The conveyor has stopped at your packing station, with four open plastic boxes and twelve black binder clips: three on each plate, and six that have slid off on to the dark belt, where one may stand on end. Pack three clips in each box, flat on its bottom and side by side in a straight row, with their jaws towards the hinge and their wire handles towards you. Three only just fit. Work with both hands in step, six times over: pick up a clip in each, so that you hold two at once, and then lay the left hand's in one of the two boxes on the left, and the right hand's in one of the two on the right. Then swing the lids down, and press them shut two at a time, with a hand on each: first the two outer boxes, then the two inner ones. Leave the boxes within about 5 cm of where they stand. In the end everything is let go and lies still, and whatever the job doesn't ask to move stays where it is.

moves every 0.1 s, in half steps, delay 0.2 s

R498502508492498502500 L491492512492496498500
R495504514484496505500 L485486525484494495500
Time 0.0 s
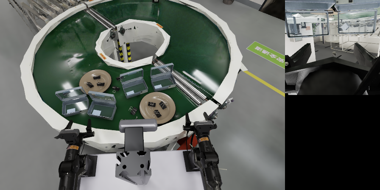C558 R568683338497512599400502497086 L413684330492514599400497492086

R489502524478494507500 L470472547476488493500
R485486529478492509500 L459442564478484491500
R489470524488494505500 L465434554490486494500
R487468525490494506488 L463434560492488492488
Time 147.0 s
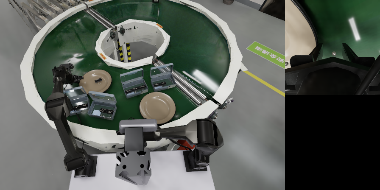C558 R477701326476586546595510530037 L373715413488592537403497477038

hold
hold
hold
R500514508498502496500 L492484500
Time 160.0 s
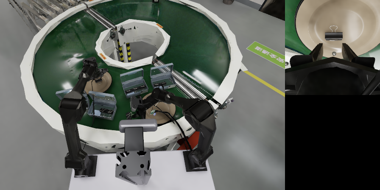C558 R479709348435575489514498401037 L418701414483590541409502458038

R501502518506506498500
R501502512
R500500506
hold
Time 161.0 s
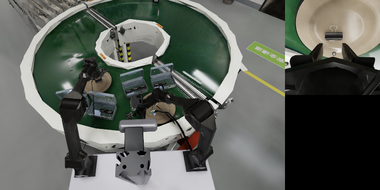C558 R479709350436576494510501401037 L418701414483590541409502458038

R492506500500496500500 L493526514498498500500
R490508500 L493518514
R492510500 L495514514
R492510500 L495514512500498500500
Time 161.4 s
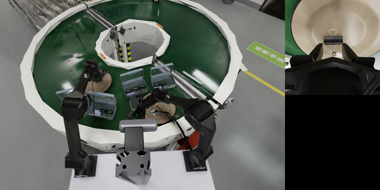C558 R479709350436576494511501401037 L417706415483591538409500458038

R492510502500496502500 L497512512
R490508502 L498512510
R490506502 L498508506
R490504502 L496506510
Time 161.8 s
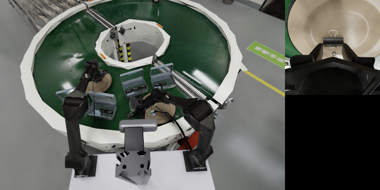C558 R478710350436577493512501401037 L416709417482591537410500457038

R488504501500496502500 L496508510502498500500
R490504502 L496504510
R492504502 L498500506
R494502500 L498496504
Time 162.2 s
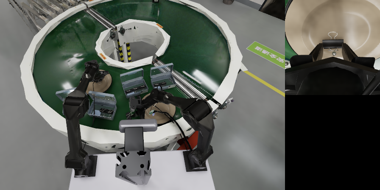C558 R478711350436577493513501401037 L416711417482591536410500457038

R494502500 L498494504
R494502500 L498494504
R494502498 L498492504
R496500498 L498494504
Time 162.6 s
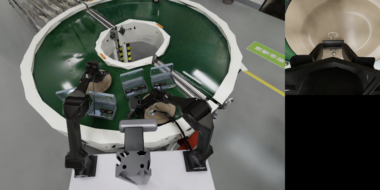C558 R477711350436576492514502401037 L416712417482591536410500457038

R498500496 L500494504
L500494502
L500496502
hold
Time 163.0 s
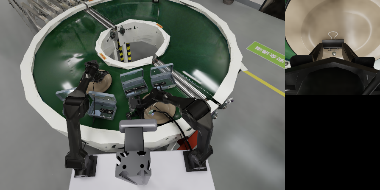C558 R477711350436576492514501401037 L416712418482591537410500456038

hold
R500500500500500500463 L500498500500500500463
R500500500500500500463 L500498500500500500463
R500500500500500500477 L500498500500500500478
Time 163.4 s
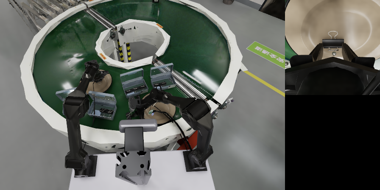C558 R477711350435576492514501401030 L416711418482591537410500456030

R500500500500500500482 L500498500500500500482
R500500500500500500482 L500500500498500500482
R500500500500500500482 L500500498498500500482
R504480504500504498490 L498484494
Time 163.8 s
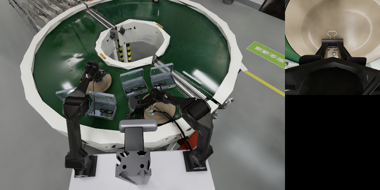C558 R477711350435576492514501401020 L416711418482591538410500456019

R506460508498508498490 L499470488498502500490
R519440525498518494490 L495446478500508498490
R530428539500526492490 L493428470502512498490
R540434552500534492490 L492422458502516498490
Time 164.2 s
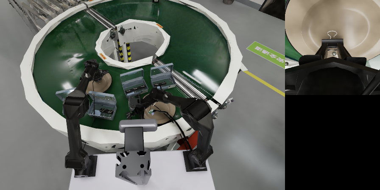C558 R477709350436576492512500401020 L415708418482591537410500456019

R547444560502538492490 L492428448502518498490
R543458556502536494490 L494444450500516496490
R547462558504536494490 L496446450500516496490
R551464562504536494490 L498446448502516498490
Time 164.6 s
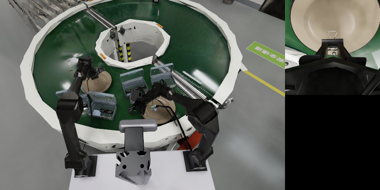C558 R482700356439579500497498400020 L413695411485590541407502463019

R549464562506536494490 L500450450502516498490
R553466566506536494490 L500450448502516498490
R559466573508538494490 L500448446502516498490
R557468571508538494490 L502456448500516496490
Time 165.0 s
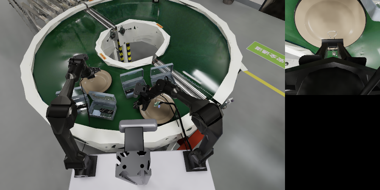C558 R489696362444582508481496402020 L411684403488589544405502470019

R561470575510538496490 L505458444500516498490
R563470577510540498490 L505464440500516498490
R561472575512538499490 L507472442500516498490
R562472579512538499490 L507480436500516496490
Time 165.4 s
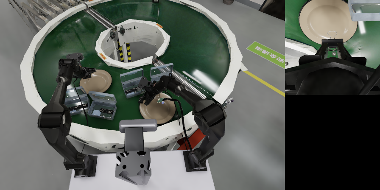C558 R498693370449584517463496407020 L410673394491588547403503478019

R564470583514538499490 L509488432500518496490
R560470583516538499490 L509494434498518498490
R564476583516538501490 L513502433498518498490
R566478585516540501490 L513510431498516498490
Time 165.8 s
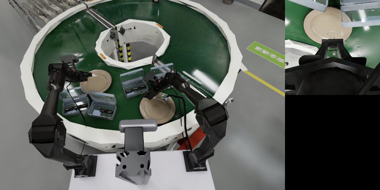C558 R507691378454585525447497415020 L409665382494587550401502485019

R564478587518538501490 L515518435496514496490
R566480591518538501490 L517526437496516496490
R568484593518540501490 L521532435496516496490
R566484589518538501490 L521536439494516496490
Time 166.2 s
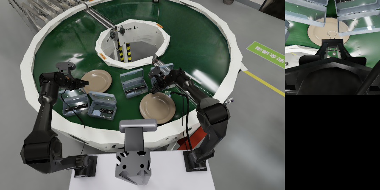C558 R516690386460586533433497426020 L409663368497586551400501493019

R570484587520538501490 L524552449496516494490
R572484585520540499490 L528570455496518494490
R568482581522536499490 L530574465498518494490
R567480577524538501490 L528584491500518494490
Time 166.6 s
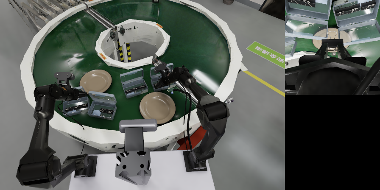C558 R525691394467586539420497440020 L411665354499586552400499500019

R567476571526538501490 L528594511504516494490
R565474567526536501490 L525596521504514492490
R563484561526534499490 L527592531504512492490
R555488557526530499490 L526584537504510492490
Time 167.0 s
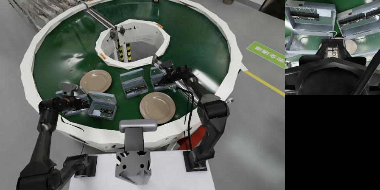C558 R533692400474584547410497456020 L413676348504584553401498510019

R550490554526528499490 L524576537504506492490
R542486552526522499490 L522570535500506492490
R536488552526518499490 L523564531498504492490
R530490549524514497490 L521558529496502492490
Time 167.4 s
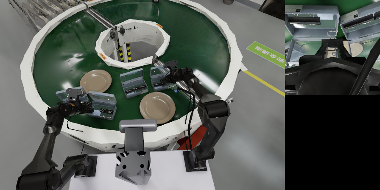C558 R539695404481583553404497471020 L415686351506581558401497515019

R526490547524512497490 L519552527496502492490
R522486545524508497490 L517548525496500492490
R520482545526508497490 L515546521496500492490
R518480545526506497490 L515546521494500492490
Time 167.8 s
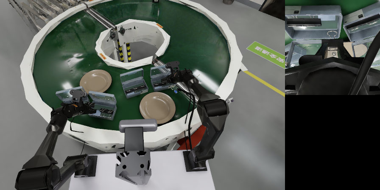C558 R542698406485582555402496479020 L417691353508580559402496518019

R518480545524506495490 L513546519494500492490
R516478543524504495490 L513544519494498492490
R514474541524502495490 L511540515494498492490
R510468539524500497490 L511536513492498492490
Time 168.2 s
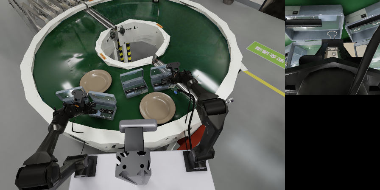C558 R544701407488582556401497484020 L418694355509579560402496520019

R508468536524498497490 L510532510492498492490
R508468534522498495490 L508532510492496494490
R508468534522498495490 L508530510492496494490
R509468532522498495490 L508532510492496492490
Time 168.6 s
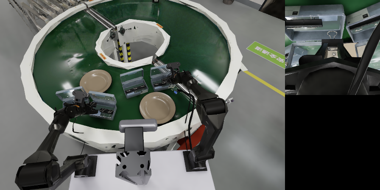C558 R544701408488581557401497484020 L418694355510579561402496520019

R507470530520498497490 L506526508492496494490
R505474524516498499490 L504516504496498496490
R501480518512500501490 L502508502
R499484512508500500490
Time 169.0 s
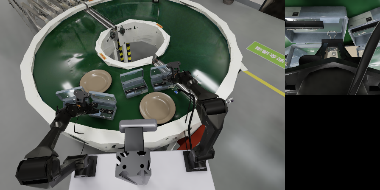C558 R545699410489578561401499484020 L419697356511580558402499519019

R498488506
R498492502
R498494502
R498494500
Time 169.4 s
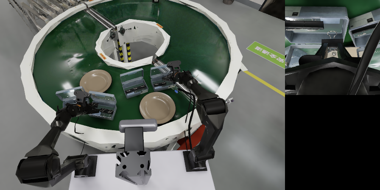C558 R545698412490576564401500484020 L419698356511580558402500518019

R498496500
hold
hold
hold
hold
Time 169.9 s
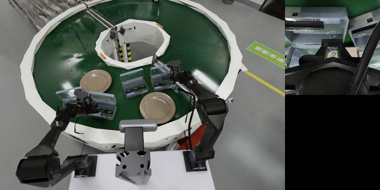C558 R545697412489576564401500484020 L419698356511581558402500518019

R498508500500500498490 L502504500492502502490
R496518502498500496490 L502508502486502501490
R498526502 L502508504482502503490
R500534500 L500508504482502503490
R504536500 L498508502482500503490
R510534502 L498508500482500503490
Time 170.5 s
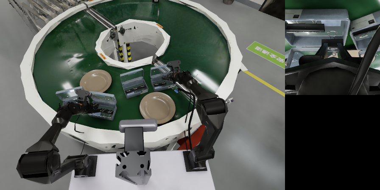C558 R545698412491575565401501484020 L420700357511584553402500520019

R510532502 L498506500482500503490
R512530503 L498506500482502503490
R512532501 L496514498488500503490
R508532500 L494522498492500504490
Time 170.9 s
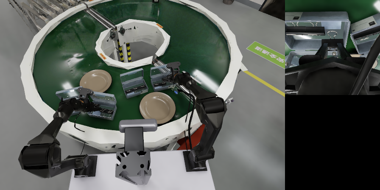C558 R546702413491575565401502484020 L420701358510590543402501521019

R506532498 L488524497
R506530498 L482526499
R506530498 L482526499
R506528500 L488524497
